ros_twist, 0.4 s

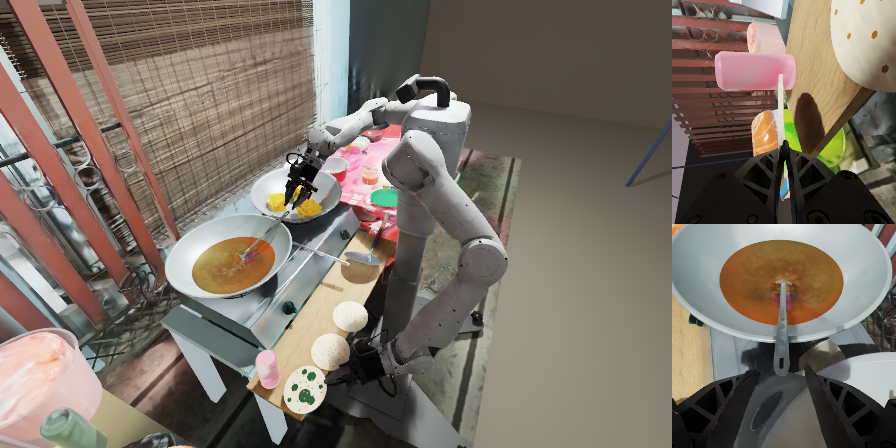R 413 153 463, 22 63 -74, 94 -33 0, 42. L 65 578 257, 77 59 -24, -19 -15 -97, 3. Camera -119 907 1103, 33 -71 -62, -91 -42 0

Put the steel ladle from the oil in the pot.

right_twist: {linear: {x: 0.007, y: 0.029, z: -0.036}, angular: {x: 0.00, y: 0.00, z: -0.02}}
right_gripper: {position: 0.040}
left_twist: {linear: {x: 0.000, y: 0.000, z: 0.000}, angular: {x: 0.00, y: 0.00, z: 0.00}}
left_gripper: {position: 0.000}
